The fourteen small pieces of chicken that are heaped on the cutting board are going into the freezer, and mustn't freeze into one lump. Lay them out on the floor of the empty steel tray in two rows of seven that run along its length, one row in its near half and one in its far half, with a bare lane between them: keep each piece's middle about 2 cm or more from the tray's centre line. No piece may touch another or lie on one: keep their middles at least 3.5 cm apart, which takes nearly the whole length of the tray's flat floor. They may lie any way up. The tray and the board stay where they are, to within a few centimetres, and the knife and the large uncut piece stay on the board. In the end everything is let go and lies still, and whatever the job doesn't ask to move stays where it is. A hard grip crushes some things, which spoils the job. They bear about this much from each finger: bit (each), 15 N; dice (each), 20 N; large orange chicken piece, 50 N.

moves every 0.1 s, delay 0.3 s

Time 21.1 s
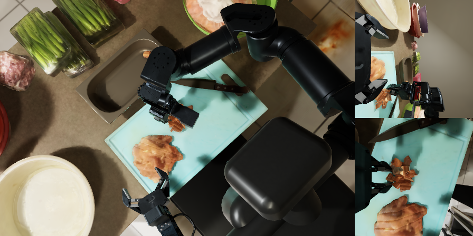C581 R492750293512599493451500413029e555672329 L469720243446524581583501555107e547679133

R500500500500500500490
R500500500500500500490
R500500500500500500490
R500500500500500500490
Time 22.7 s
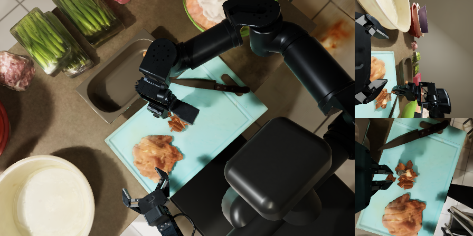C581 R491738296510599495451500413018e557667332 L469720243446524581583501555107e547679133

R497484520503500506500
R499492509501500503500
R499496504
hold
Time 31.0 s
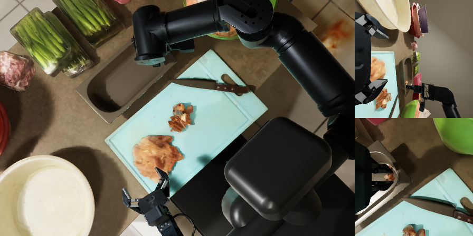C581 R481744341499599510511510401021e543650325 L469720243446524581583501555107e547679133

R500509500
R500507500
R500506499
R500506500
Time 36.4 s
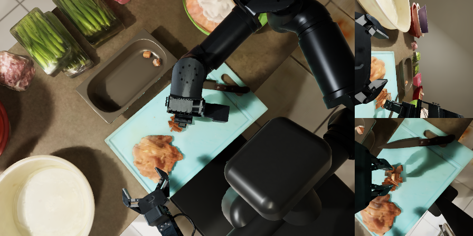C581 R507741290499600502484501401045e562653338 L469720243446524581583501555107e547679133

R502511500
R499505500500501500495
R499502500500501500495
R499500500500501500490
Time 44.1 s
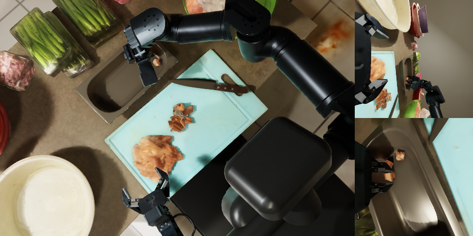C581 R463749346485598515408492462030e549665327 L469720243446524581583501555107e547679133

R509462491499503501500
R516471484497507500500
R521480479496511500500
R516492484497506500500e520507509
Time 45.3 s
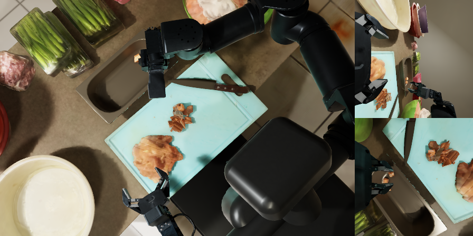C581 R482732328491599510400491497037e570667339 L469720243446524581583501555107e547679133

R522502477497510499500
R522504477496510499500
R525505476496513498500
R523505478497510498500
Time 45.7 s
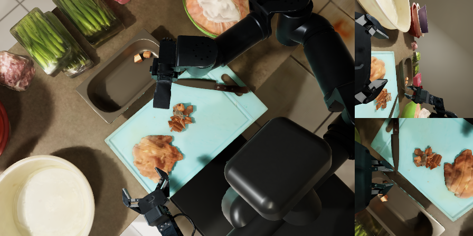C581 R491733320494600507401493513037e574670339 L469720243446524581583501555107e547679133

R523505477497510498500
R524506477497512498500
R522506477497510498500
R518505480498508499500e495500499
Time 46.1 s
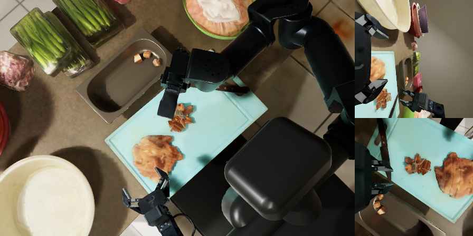C581 R500734312497600504405495531037e576674338 L469720243446524581583501555107e547679133

R514504484499507499500e495497499
R511501488499505499500
R508501490499504499500
R508501492499503499500
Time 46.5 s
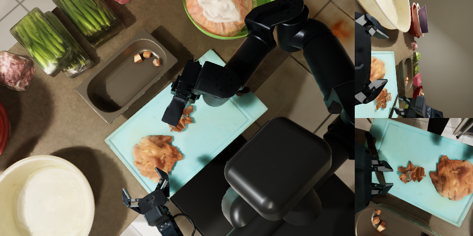C581 R508737305499600502410498544037e576676337 L469720243446524581583501555107e547679133

R507501493499502499500
R506501494499503500500
R505501493
R506501492500502499500
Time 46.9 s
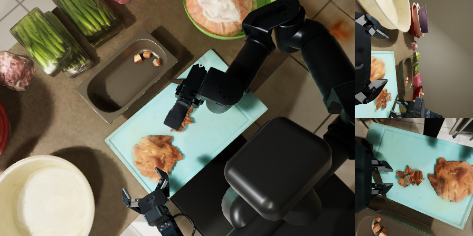C581 R511737302500600501413500549037e574676337 L469720243446524581583501555107e547679133

R505501494500502499500
R502500497
hold
hold
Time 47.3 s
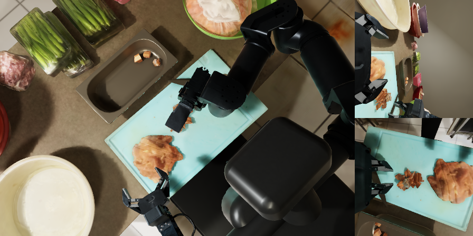C581 R513738300501600500415501552037e574676336 L469720243446524581583501555107e547679133

hold
R501503500
R501507501
R503515504
R503521506
R504524505
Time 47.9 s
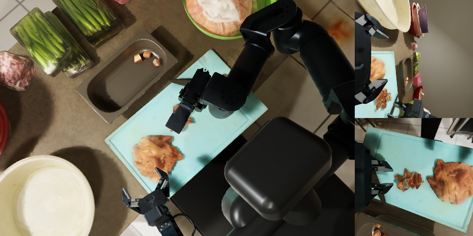C581 R513739300501600500414501552037e574678336 L469720243446524581583501555107e547679133

R504523503
R501518499
R499513496
R496507494
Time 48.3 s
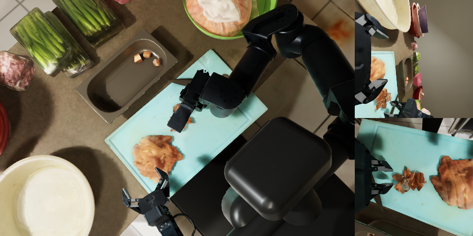C581 R514747302501600500414500551037e577682335 L469720243446524581583501555107e547679133

R496503493
R496501494
R497501496e498506496
R499500499500500500495e501505497
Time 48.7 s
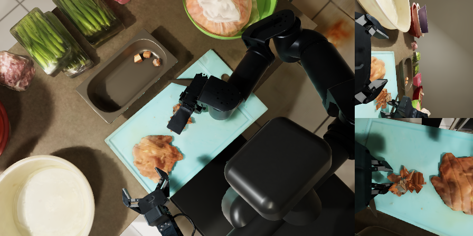C581 R513751300501600500415501552037e577685333 L469720243446524581583501555107e547679133

R501502498499500500495
R500500500500500500491
R500500500500501500491
R500500500500500500491
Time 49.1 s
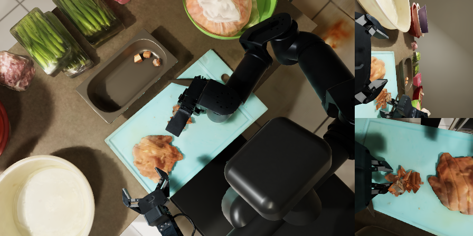C581 R512751299501600500414501552034e576686332 L469720243446524581583501555107e547679133

R499500500500500500491
R500500500500500500491
R500500501500500500491
R500500500500500500495
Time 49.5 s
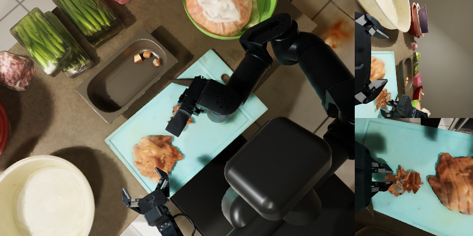C581 R512751299501600500414501552024e576686332 L469720243446524581583501555107e547679133

R500500500500500500495
R500496500500500500495
R500493500500500500506
R499484500
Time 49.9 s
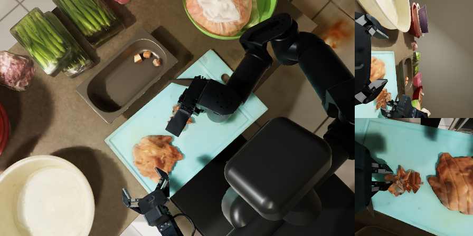C581 R512751299501600500415501552023e576686332 L469720243446524581583501555107e547679133

R500477500
R495473503500497501500
R492473506501494501500
R487476511501489501500
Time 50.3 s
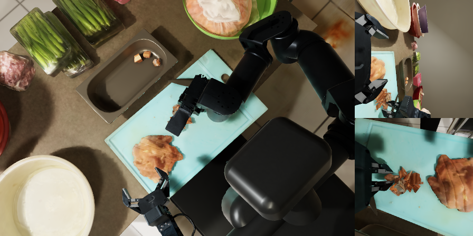C581 R513746298501600500415501552023e575683333 L469720243446524581583501555107e547679133

R483480514501485501500
R480483518502484501500
R480483519502483502500e501475510
R479483519501483502500e500473510
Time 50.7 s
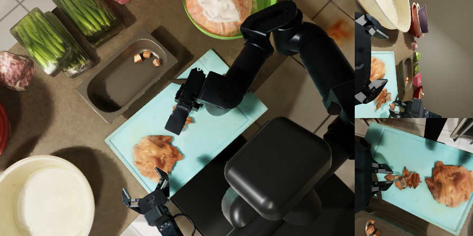C581 R508737301501600500408501538023e574676337 L469720243446524581583501555107e547679133

R478481521502483502500
R480484519502485501500
R482486517502486501500
R487489513502490501500
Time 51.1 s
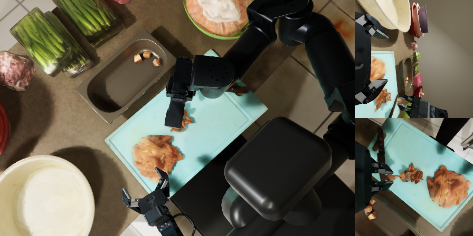C581 R500730308499600501401499510023e575668340 L469720243446524581583501555107e547679133

R491492509501494501500
R496496504
R498498503e498493501
Re498494501
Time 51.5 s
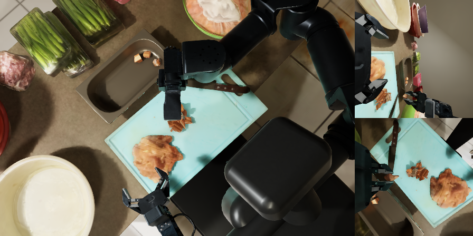C581 R495727311498600503400498497023e575664341 L469720243446524581583501555107e547679133

R500499502
hold
hold
hold
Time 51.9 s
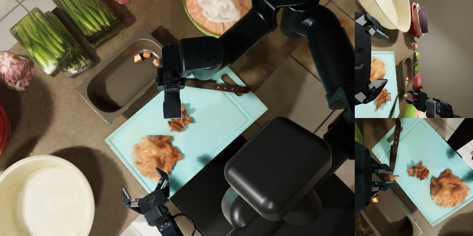C581 R495727312498600503400498497023e574662341 L469720243446524581583501555107e547679133

hold
R495501503500498500500
R491501506501496500500
R480503513501491500500
R472504518501486500500
R481502515501492500500
R480502514501492500500
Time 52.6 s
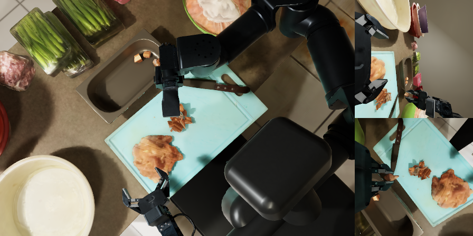C581 R491727314498600503401498489023e572662341 L469720243446524581583501555107e547679133

R474505516501487500500
R475504518502488501500
R475505518502488501500
R472507519501487500500
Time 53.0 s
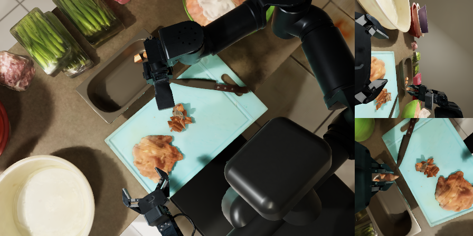C581 R482729321497600504404498472023e566660338 L469720243446524581583501555107e547679133

R477506516501491500500
R482514512501493500500
R484524510501493500500
R491519506501496499500
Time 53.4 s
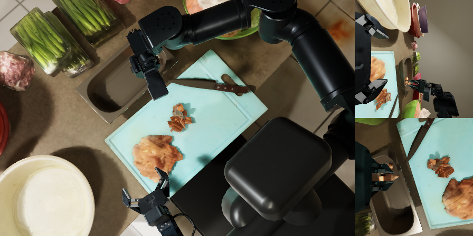C581 R472732328495600505410498457023e557660334 L469720243446524581583501555107e547679133

R497519502
R498521500
R500524500
R500518499
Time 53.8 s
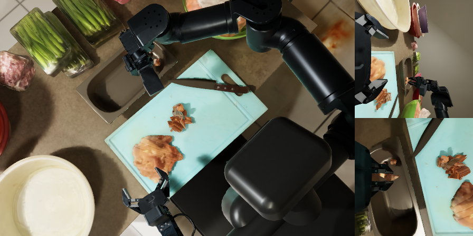C581 R468740331495600506413498451023e551662329 L469720243446524581583501555107e547679133

R500514499e498512494
R500512499e498511495
R500512497
R499510498
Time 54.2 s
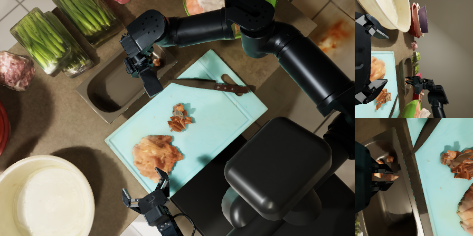C581 R467745332495600507413499451023e549665327 L469720243446524581583501555107e547679133

R500509499
R500506498
R500506499
R500506499
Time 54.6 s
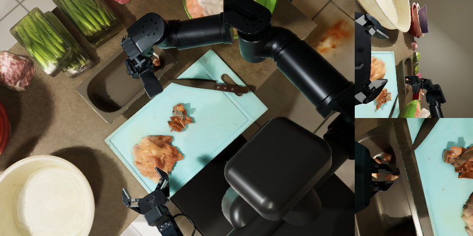C581 R467749331495600506413498451023e548667325 L469720243446524581583501555107e547679133

R501505499500500500514
R500504499500500500512
R500502499500500500508
R501502499
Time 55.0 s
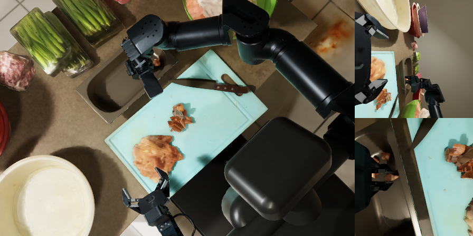C581 R467751331495600506413498451025e548668324 L469720243446524581583501555107e547679133

hold
hold
hold
hold
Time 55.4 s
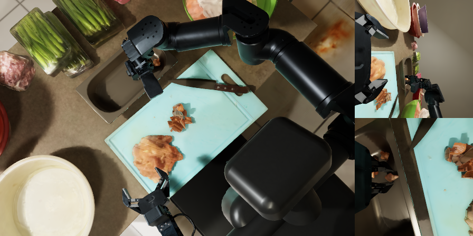C581 R467751331495600506413498451033e548668324 L469720243446524581583501555107e547679133

hold
R500496499
R500492499
R500480499500500500507
R500470500500500500507
R502462497499500501508
R505460495
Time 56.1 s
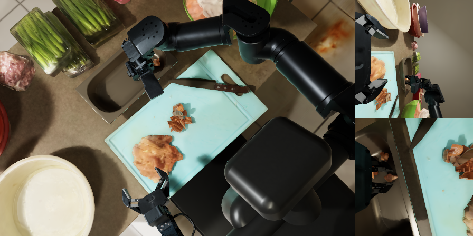C581 R468749330496600506413500451035e549667326 L469720243446524581583501555107e547679133

R514469488499502501500
R521479482499504500500
R518489484
R519496483499502500500e520510508
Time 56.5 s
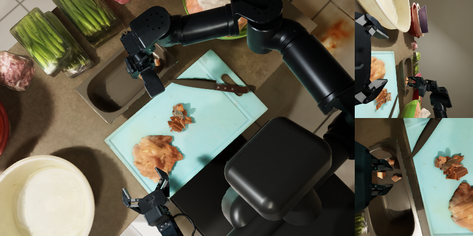C581 R471735328496600505412499453042e555663331 L469720243446524581583501555107e547679133

R524500479499504499500e523513508
R528503474497504499500
R528504475498503499500
R529505476498504499500
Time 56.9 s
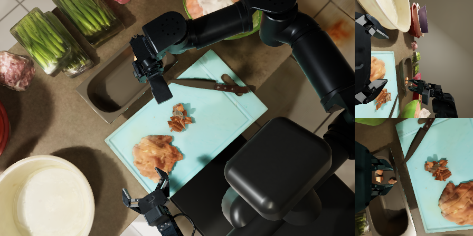C581 R480733321497600505409500458042e563664336 L469720243446524581583501555107e547679133

R528506477498504499500
R518504486
R514504488
R513504489499502499500
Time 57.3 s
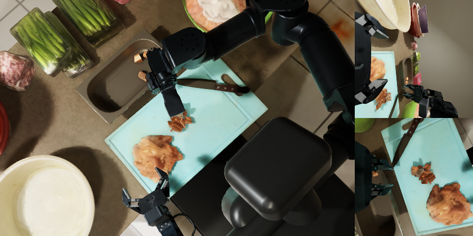C581 R491734312499600502407500463042e571668339 L469720243446524581583501555107e547679133

R515506488
R512505490499502499500
R510504492
R508503493e503496502
